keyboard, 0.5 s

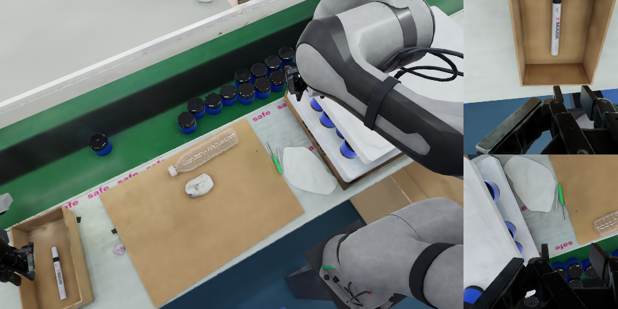R 174 615 410, -1 100 1, -99 -1 -14, 50. L -466 783 38, 14 94 -32, 93 -1 38, 28. Camera 970, 0 92 40, 100 0 0

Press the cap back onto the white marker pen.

L> x1
